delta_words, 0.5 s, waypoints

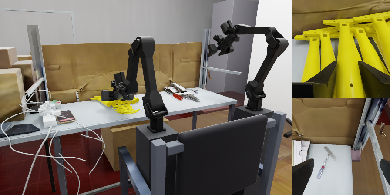R 464 106 1377, -31 64 70, 91 -2 42, 86. L -193 338 1150, -42 40 81, 90 10 42, 23. Camera 380, 0 28 96, 100 0 0

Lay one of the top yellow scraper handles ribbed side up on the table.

R left 35 down 7 near 26 tipaway 7 ccw 7 tipleft 4 close 8 L right 1 up 17 near 13 ccw 11 close 10
